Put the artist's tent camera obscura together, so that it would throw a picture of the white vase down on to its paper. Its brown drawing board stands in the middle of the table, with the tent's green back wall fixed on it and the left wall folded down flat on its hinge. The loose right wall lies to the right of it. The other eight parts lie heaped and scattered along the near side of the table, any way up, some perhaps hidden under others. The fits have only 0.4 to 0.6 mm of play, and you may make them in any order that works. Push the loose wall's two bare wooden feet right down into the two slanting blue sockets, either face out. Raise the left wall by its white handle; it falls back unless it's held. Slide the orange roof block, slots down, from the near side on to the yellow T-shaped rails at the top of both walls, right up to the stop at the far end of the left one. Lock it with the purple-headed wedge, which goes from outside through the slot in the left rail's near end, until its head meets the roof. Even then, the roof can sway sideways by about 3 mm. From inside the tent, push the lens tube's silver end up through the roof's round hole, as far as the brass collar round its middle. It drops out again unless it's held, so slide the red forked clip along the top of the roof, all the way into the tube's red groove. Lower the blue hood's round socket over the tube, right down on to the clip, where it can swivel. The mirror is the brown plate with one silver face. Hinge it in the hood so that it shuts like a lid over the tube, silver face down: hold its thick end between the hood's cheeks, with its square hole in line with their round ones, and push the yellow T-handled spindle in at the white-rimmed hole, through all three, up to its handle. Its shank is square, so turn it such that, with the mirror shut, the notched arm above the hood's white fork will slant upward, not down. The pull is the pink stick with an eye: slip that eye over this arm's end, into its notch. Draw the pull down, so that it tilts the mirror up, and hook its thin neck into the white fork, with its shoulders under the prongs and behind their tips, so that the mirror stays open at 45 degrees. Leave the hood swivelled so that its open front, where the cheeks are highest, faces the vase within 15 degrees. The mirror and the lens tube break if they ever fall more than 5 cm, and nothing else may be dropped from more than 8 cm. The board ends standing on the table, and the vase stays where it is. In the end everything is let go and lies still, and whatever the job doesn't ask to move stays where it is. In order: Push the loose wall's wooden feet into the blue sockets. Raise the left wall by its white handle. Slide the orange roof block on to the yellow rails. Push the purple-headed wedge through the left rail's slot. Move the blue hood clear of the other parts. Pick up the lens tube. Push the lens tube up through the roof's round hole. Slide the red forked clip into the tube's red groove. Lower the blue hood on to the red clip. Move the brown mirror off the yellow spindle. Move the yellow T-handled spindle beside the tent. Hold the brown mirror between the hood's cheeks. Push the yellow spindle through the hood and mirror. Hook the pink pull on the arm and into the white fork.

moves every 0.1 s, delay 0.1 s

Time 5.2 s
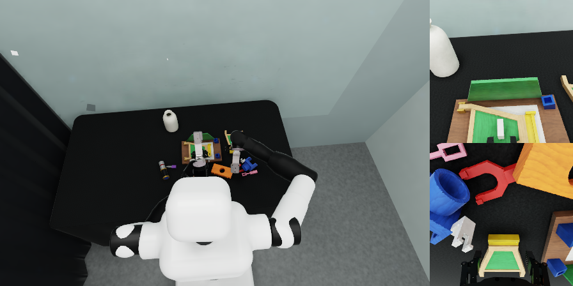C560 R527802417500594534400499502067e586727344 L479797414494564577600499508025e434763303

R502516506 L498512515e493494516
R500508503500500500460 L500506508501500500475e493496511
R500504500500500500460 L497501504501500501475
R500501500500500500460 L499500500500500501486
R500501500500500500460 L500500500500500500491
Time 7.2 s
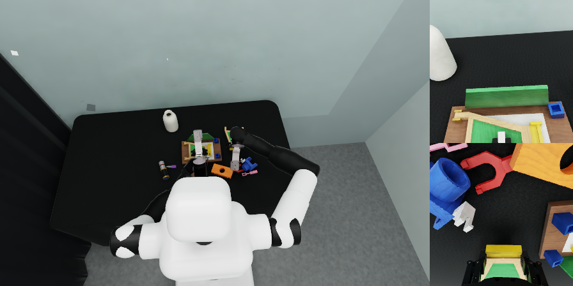C560 R527796418501594534400500503052e587719347 L478800419494563577600499509010e430761309

R501498501
hold
hold
R499498500496506504490 L498495500500500493491
R498497500492511509490 L497489500500500485491
R495492503491513510490 L495487500500500481491
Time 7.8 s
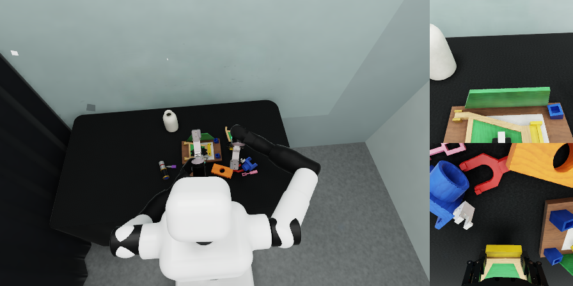C560 R527796417498595530400496508052e587717348 L478799419498564577599493509010e427761309

R493490503491513510490 L494487500501500481491
R488487503491513510490e492487509 L493487499502500481491
R487485503491513509490e492483510 L492488499501499481491
R486482505491513508490 L491488499501499481491
R485482503491513509490 L491489499501500481491
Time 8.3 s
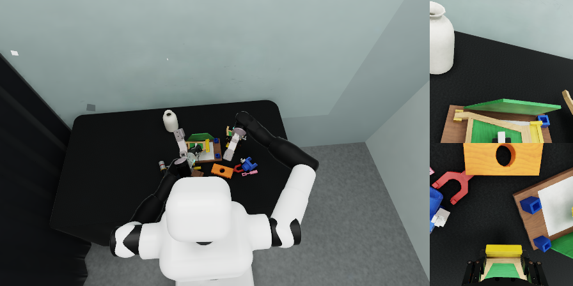C560 R521790417486598513407483533052e583713351 L475793418519559579591460508010e419762301

R482480503491513510490 L490490499501500481491
R481479503491513510490e491485508 L490490499501500481491
R479478503491513510490e490481509 L489491499501499481491
R482478505491513508490 L488492499501499481491
R481479503491513509490 L488493499501499481491
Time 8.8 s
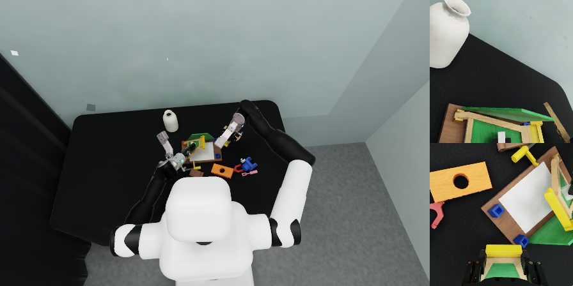C560 R512780417471596501422476557052e579708354 L470788418537547580573432506010e413762293

R478479502491513510490 L488493499501500481491
R478479502490513510490e492488505 L487494499501500481491
R478480502490513510490e492486505 L487495499501500482491
R484482504491513508490 L487496499501500482491
R483484502491512509490 L486496499501500481491
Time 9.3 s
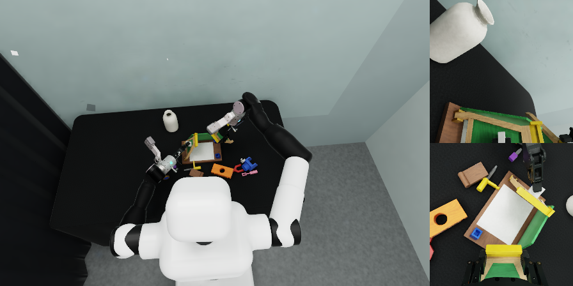C560 R501770417454588493443476578052e575705356 L464784418550529582546411504010e410761288

R482486501490512510490 L492498499500500489491
R482488500490513510490 L497500499500500497491
R485491500490513510490e502498499
R487492500490513510490e505497499
R495498502491513508490
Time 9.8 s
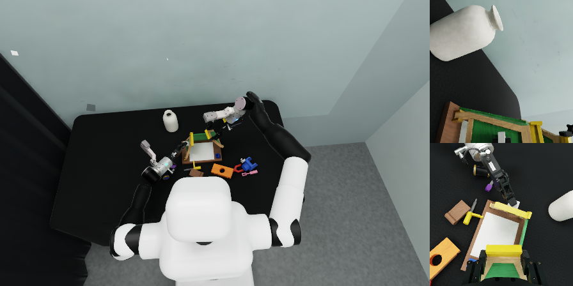C560 R492763417436577490466484593052e575706356 L462784417553522582534406503010e410761286

R494499501491512509490
R497504500490513510490
R499507500490513510490
R502510499493508506490
R502509499497503503490
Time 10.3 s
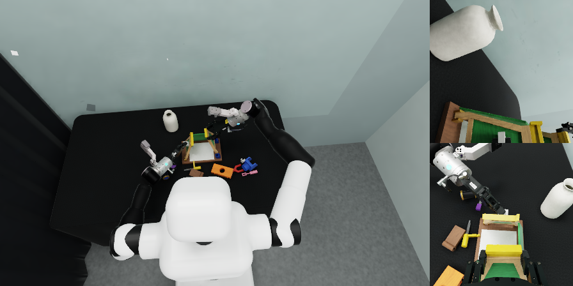C560 R490764418424565494489497599052e579710354 L462784417553522582534406503010e410761286

R502506500
R503507501e501497500
R503507501499501501490e500497501
R504507501
R502503501
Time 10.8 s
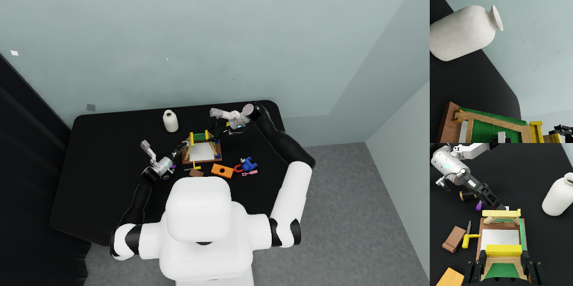C560 R491767418422563494491499600052e580711353 L462784417553522582534406503010e410761286

R500502500
hold
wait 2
R500502500
R500504500
R500504500
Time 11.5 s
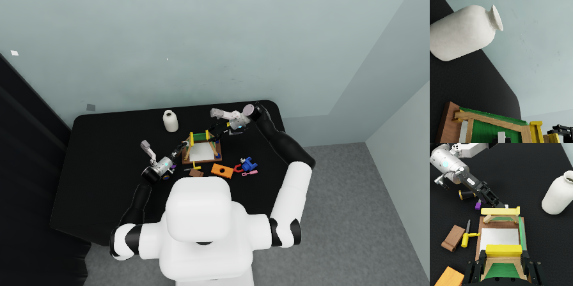C560 R491768418422562494492499600052e580712353 L462784417553522582534406503010e410761286

R500503500
hold
R500502500
R500502500
R500503499
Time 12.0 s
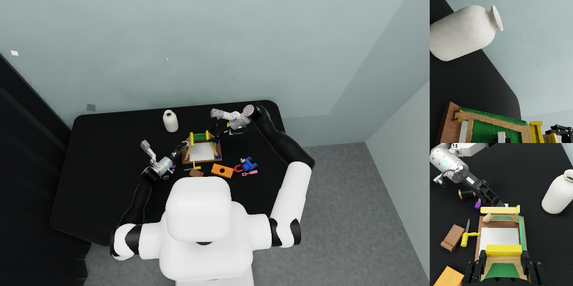C560 R491769419422562494492499600052e579712353 L462784417553522582534406503010e410761286

R501505499e499496502
R502507500e499496502
R504509500
R504509500
R503507500
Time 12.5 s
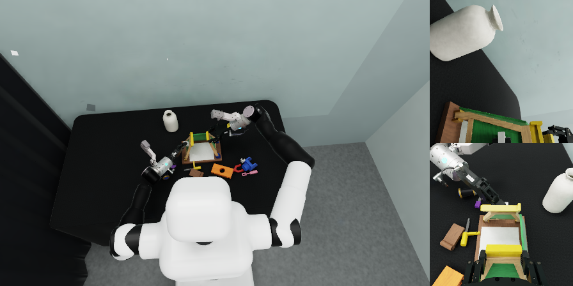C560 R491771418422562494492499600052e579711353 L462784417553522582534406503010e409761286

R503507500
R503508500
R503508500
R503506500
R502504500
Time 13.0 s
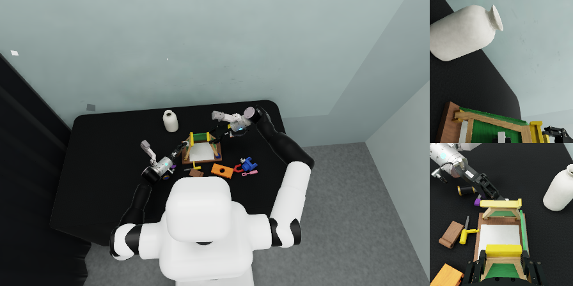C560 R492773419422562494492499600052e579712353 L462784417553522582534406503010e409761286

R502503500
R502503500
R501502500
hold
hold
R500500500
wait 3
R500500500500500500514
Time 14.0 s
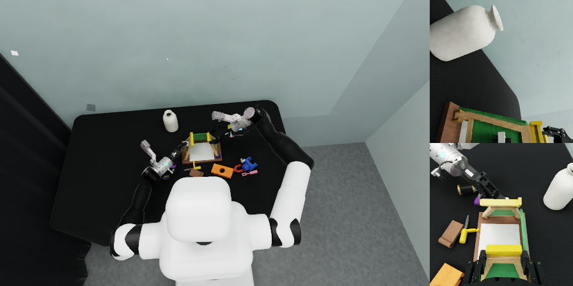C560 R492773419422562494492499600052e579712353 L462784417553522582534406503010e409761286

R500500500500500500509
R511491500500500500508
R521481501
R529483495501505499500
R530490486502510498500
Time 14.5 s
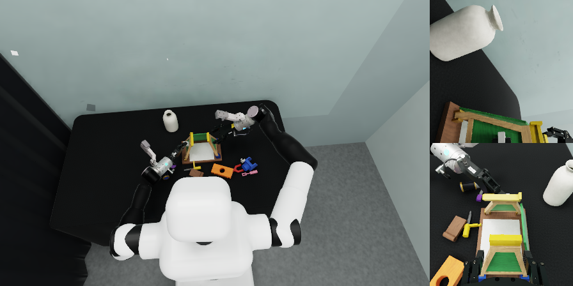C560 R497771418423563494491500600060e581711352 L462784417553522582534406503010e409761286

R523495482502508499500
R514505478501506499506
R508515473501506499506
R509520469500506499500
R507513478500504499500
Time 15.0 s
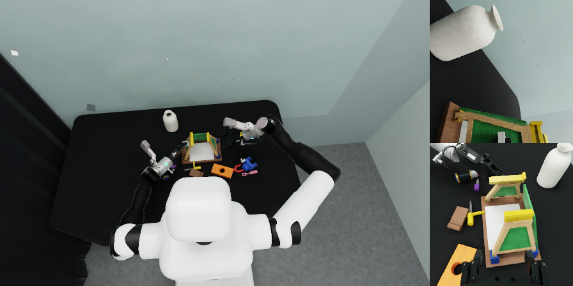C560 R508774409425566508508496600065e600709340 L462784417553522582534406503010e409761286

R505514478500503499500
R504517476501505499500
R506524469500506499500
R503515478500503499500
R503515478500503499500
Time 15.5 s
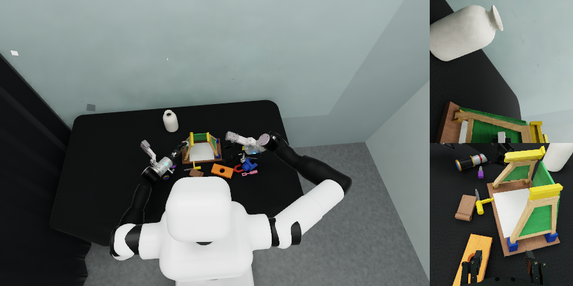C560 R512783398428568515516495599066e608710330 L462784417553522582534406503010e409761286

R502516480501505499500
R503519476499505499500
R502514480500504499500
R501508488
R500507490500503500500
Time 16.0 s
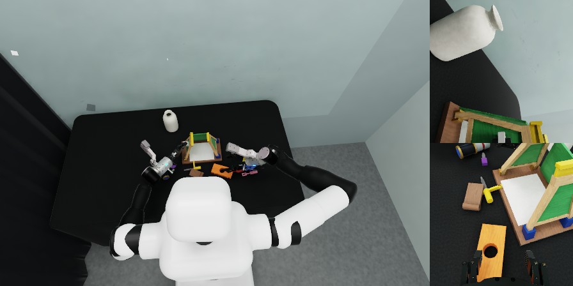C560 R513791389432570521523493597066e612711324 L462784417553522582534406503010e409761286

R500506492501504500500
R500507489500504499500
R500505492500503499500
R500504493500503500500
R500504494500503500500
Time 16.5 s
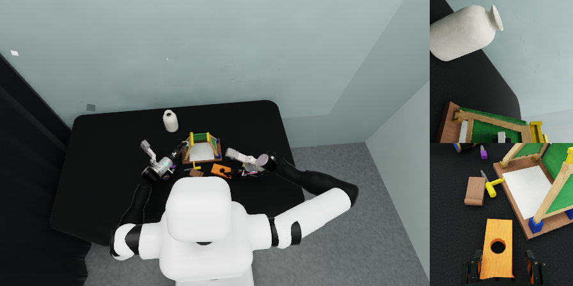C560 R514794386434571526529492595066e613712322 L462784417553522582534406503010e409761286

R500504493500503500500
R499503494500503500500
R500502496
R499500498
hold
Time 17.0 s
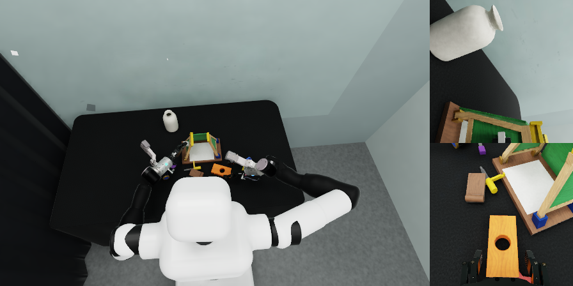C560 R514796383436571529533491594066e613712321 L462784417553522582534406503010e409761286

hold
R499498500
R499498500
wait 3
R493506504
R486513506
R482518507
R482520506
R485518505
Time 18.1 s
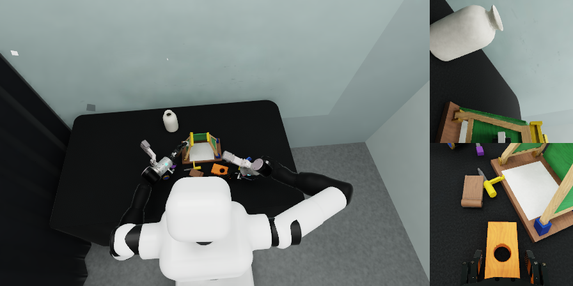C560 R509801386436571530533491594066e610716325 L462784417553522582534406503010e409761286

R487514504
R493508502500499500460
R497504500500499500460
R500502499500500500460
R500502499500500499460
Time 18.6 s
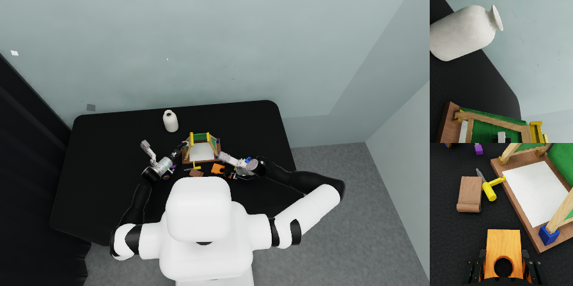C560 R505805388436571530533491594052e607719328 L462784417553522582534406503010e409761286

R500502499499500499460
R500502499499500500460
R500493499
R500485499
R500469500
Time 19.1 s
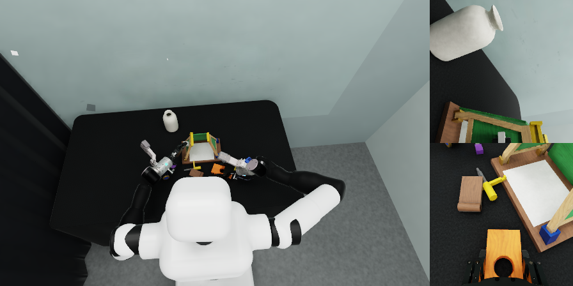C560 R506804387436571529533492594052e607718328 L462784417553522582534406503010e409761286

R499459502
R499471503
R499487503
R500497501
R499497501
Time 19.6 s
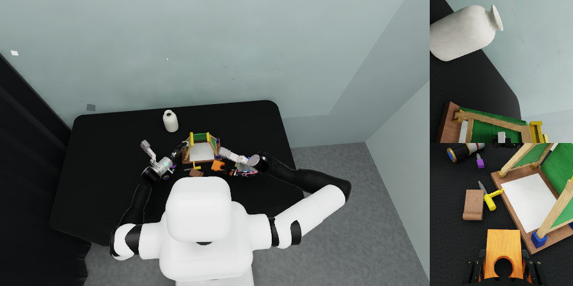C560 R506793387436571529533491594052e609714327 L462784417553522582534406503010e409761286

R499498501
R499498501
R499498501
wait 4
R491492499499493501490
R482485498498487503490
R471474503499486503490
R464468504499487503490
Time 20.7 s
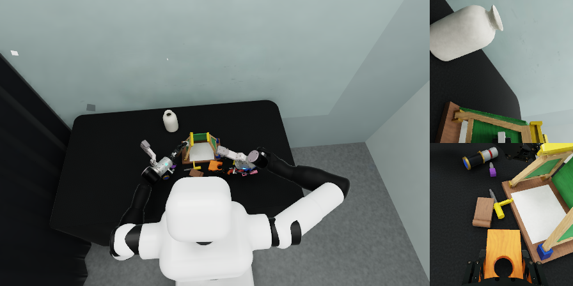C560 R500789386431570519522495597052e607713330 L462784417553522582534406503010e409761286

R457462508499486504490
R457463512499486503490
R467472518499489503490
R479482518499491502490
R488490517499494501490
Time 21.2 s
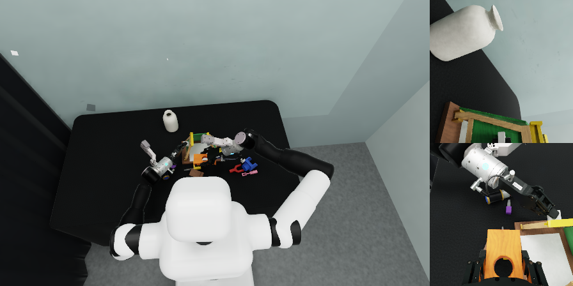C560 R482773389425566500499499600052e596711343 L462784417553522582534406503010e409761286

R489492514500495501490
R492495510500496501490
R496497510
R499499511
R500500510
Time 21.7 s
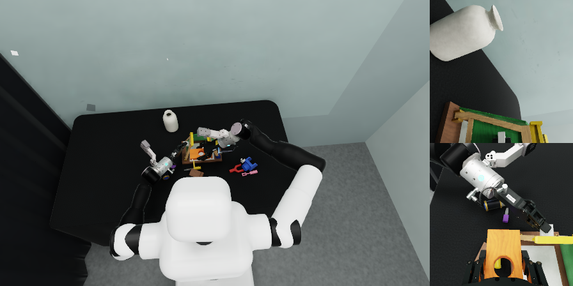C560 R478770394424565494492500600052e589710348 L462784417553522582534406503010e409761286

R499500509
R499500508500499500490
R499500509
R500501507e495505502
R500501504e498505500
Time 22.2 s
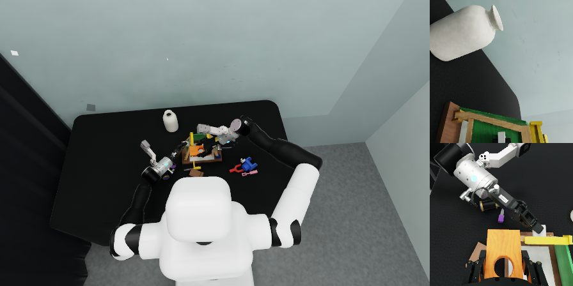C560 R478770398424565493491500600052e586710350 L462784417553522582534406503010e409761286

hold
hold
hold
R500502500
hold
hold
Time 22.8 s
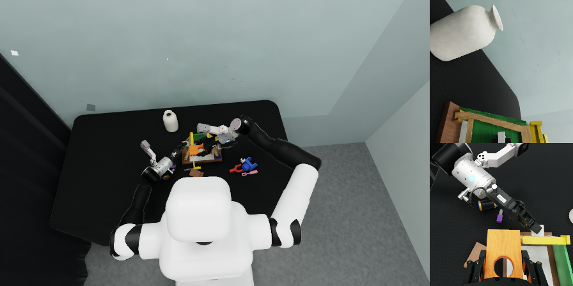C560 R478770399424565493491500600052e586711350 L462784417553522582534406503010e409761286

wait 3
R500500501501500501490
R500500502
R501500503
R501500504
R500499502
R499499502
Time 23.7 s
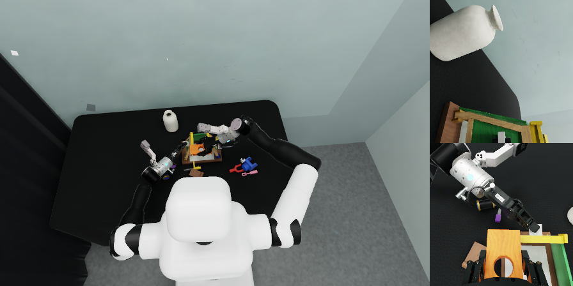C560 R478770400424564494491499600052e586712350 L462784417553522582534406503010e409761286

R499499502
R499499502
R500499502
R500499504
R500499507
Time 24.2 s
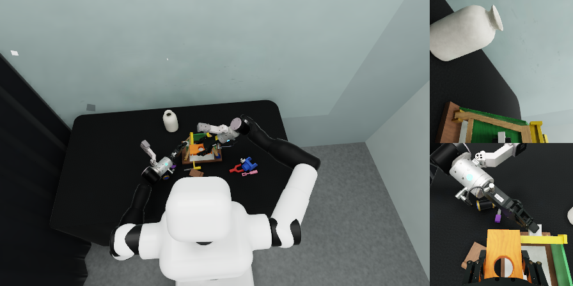C560 R478770400424564493491500600052e585712350 L462784417553522582534406503010e409761286

R499499509
R500500500500500500490
R500500500
hold
hold
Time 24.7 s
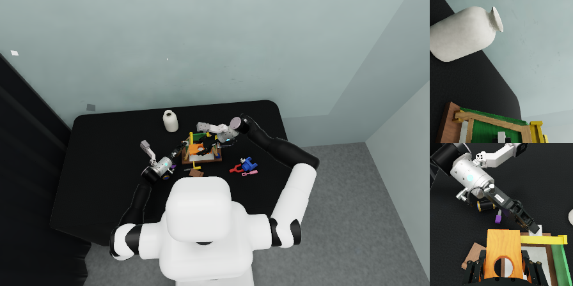C560 R477770400424564492490500599052e584712351 L461784417553522582534406503010e409761286

hold
R500499500
R500498499501502500490
hold
hold
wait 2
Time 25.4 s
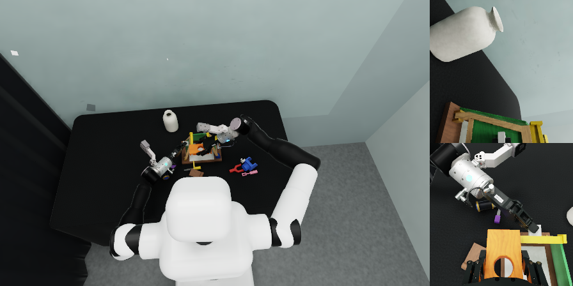C560 R477770400424564494492500600052e585712350 L461784417553522582534406503010e409761286

hold
R500500501
hold
R500500502
hold
R499500502
R499500504
R499500506
R499500507
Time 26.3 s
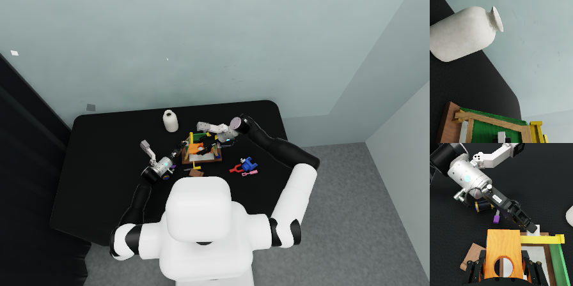C560 R477770401424564494491500600052e584712351 L461784417553522582534406503010e409761286

R500500507
R500499505
R500499503
hold
hold
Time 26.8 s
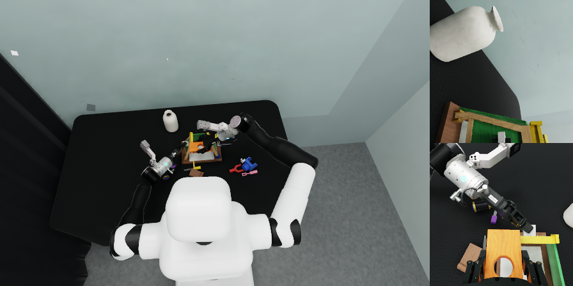C560 R477770403424564494492500600052e583712351 L461784417553522582534406503010e409761286

hold
hold
hold
L501499500500500500515
L501499500500500500515
L501500500500500500513
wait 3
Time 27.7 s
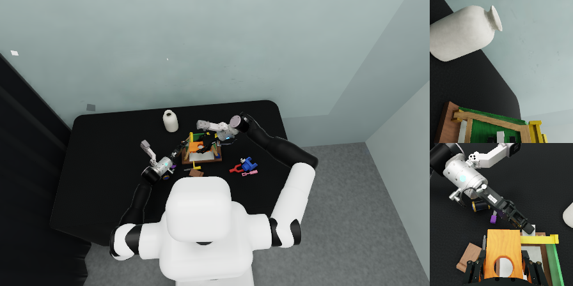C560 R477770403424564494491500600052e583712351 L462784417553522582534406503024e409761286

hold
R500500501
R500501502501500500490
R500501502
R500501502
R500501502
R500500502
R499500501
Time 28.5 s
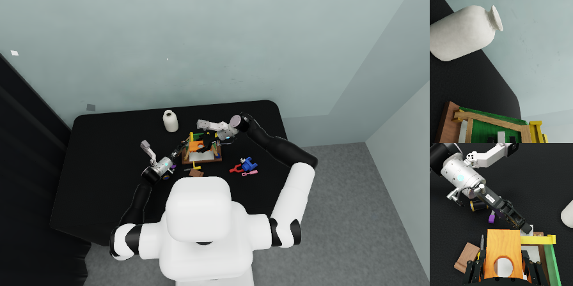C560 R477770404424564494492499600052e582712352 L462784417553522582534406503024e409761286

R499500501
R500500502
R500501502
R499501504
R499500506
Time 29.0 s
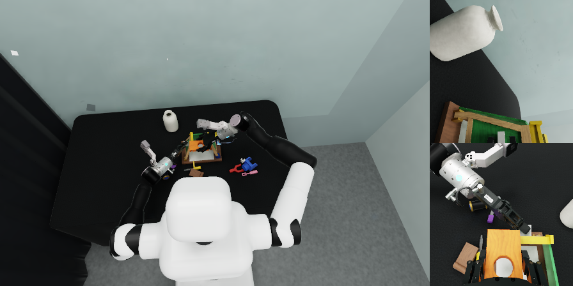C560 R477770405424564494492499600052e582712352 L462784417553522582534406503024e409761286

R499500504
R500500505
R500500506
R500500505
R499500505
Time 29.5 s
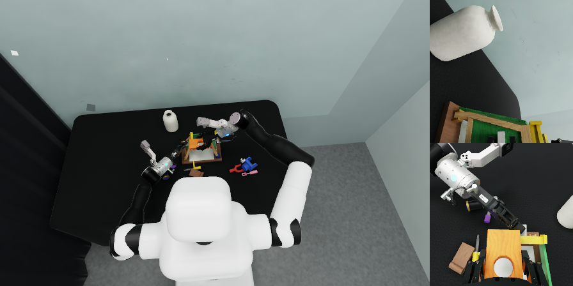C560 R477770408424564494491499600052e579712353 L462784417553522582534406503024e409761286

R499500506
R499500505
R500500505
R500500506
R500500505
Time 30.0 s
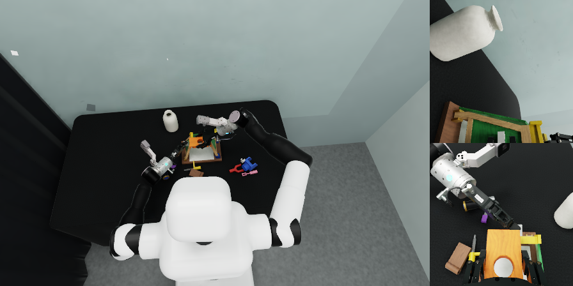C560 R477770410424564494491499600052e577712354 L462784417553522582534406503024e409761286

R499500506
R499500507
R499500505
R500500505
R500500506
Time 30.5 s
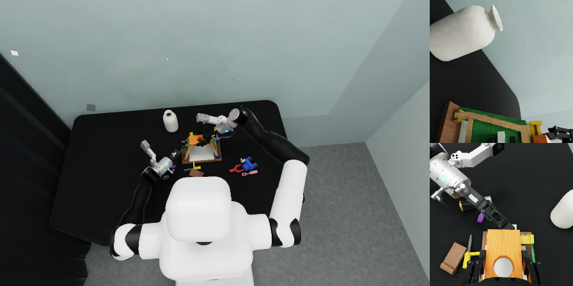C560 R476770413424564494491499600052e575712355 L462784417553522582534406503024e409761286

R500500505
R499500505
R499500506
R499500505
R500500506
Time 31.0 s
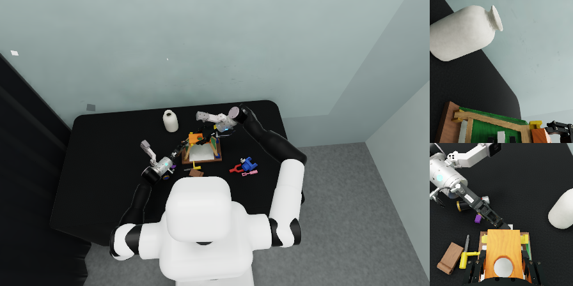C560 R476770415424564494491499600052e572712356 L462784417553522582534406503024e409761286

R500500508
R500500508
R500500505
R500500502
hold
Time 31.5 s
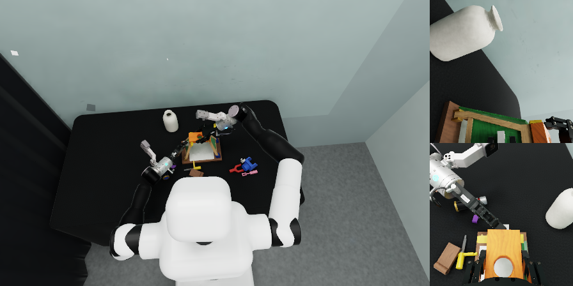C560 R476770417424564494491499600052e570711357 L462784417553522582534406503024e409761286

hold
R500500502
R500500503501499499490
R500500503
R501500503
R501500502
hold
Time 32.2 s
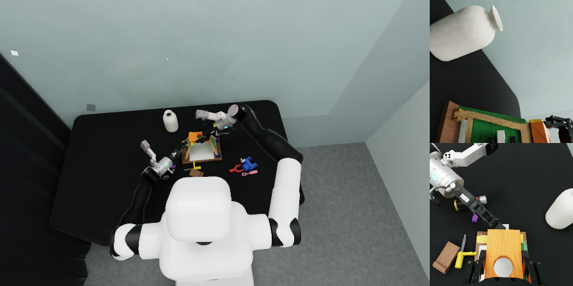C560 R476770418424565493490499600052e569711357 L462784417553522582534406503024e409761286

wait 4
R501500500
R501500498501499499490
hold
hold
R500500502
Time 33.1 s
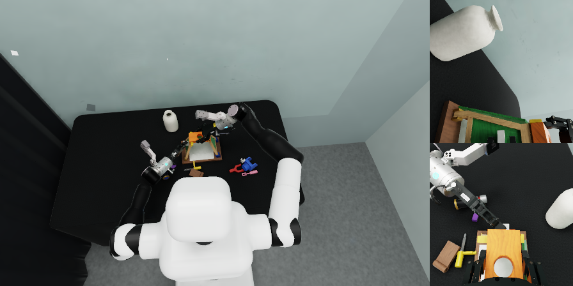C560 R476770418425565493490498599052e569711357 L462784417553522582534406503024e409761286

R500500504
R500500504
R500500503
R500500502
hold
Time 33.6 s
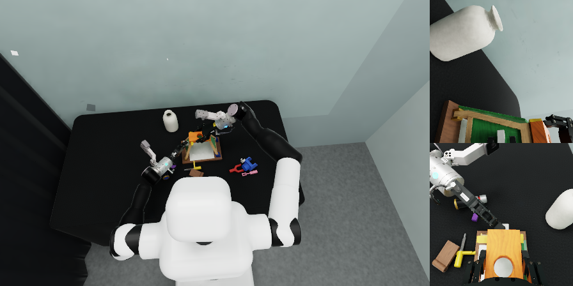C560 R476770418425566493489498599052e568711357 L462784417553522582534406503024e409761286

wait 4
R501500501
R501500500499500500490
hold
hold
R500500502
R500500504
R500500504
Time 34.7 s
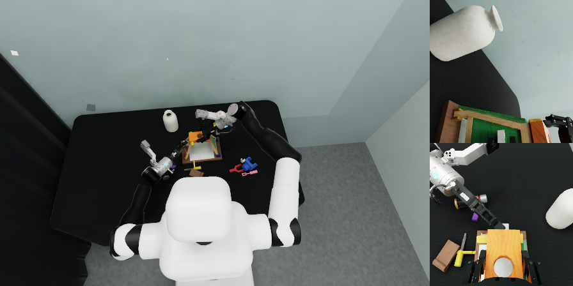C560 R476770418425566492488499599052e567711357 L462784417553522582534406503024e409761286

R500500504
R501500503
R501500502
R501500502
R501500502
R501500502
R501500502
R501500502501501500514 L492497489
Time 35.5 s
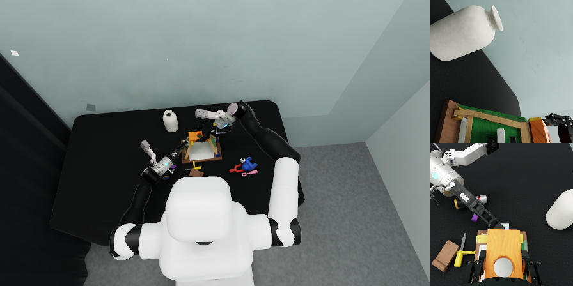C560 R476770419425565491488499599052e567711358 L462784417553522582534406503024e409761286

R501500502501501500509 L485493477
R509493503500501500507 L486497479500505505500
R516488500 L492500487500511510500
R526483502 L494499494501514513506
R530482501 L495498496501514513506
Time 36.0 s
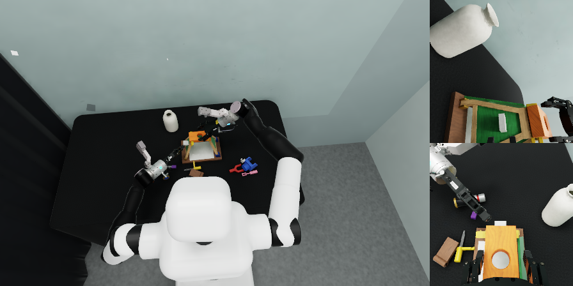C560 R480766420425566493489498599060e570709357 L458782410559527576542409499025e402758282

R520488501 L497499498501509508505
R522496500 L497499498501508508500
R529502499 L498502495500511510500
R531503502 L497500498501509508500
R529506501 L497501497501510509500
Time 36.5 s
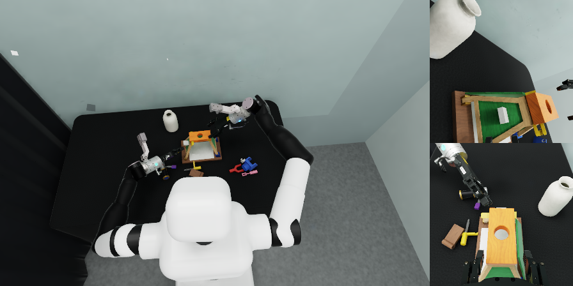C560 R493762422424565493489498599060e577707355 L456782408567537565556418489030e394753289

R531509499 L498503494501513512500
R523509500e506496498 L495501495501515513500
R510507499e501494500 L495501495501515513500
R502504498 L495502496501514514500
R500503498 L496502495501515513500
